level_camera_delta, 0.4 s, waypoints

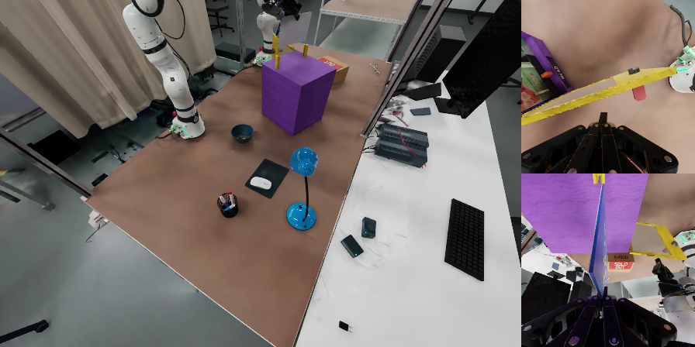R 178 304 1188, 55 70 46, -64 0 77, 4. L 181 526 1523, 0 100 0, -15 0 99, 0. Camera 861, -1 81 59, 100 1 0

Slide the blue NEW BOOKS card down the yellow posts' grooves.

R501504495500501499497 L500500500500500500499
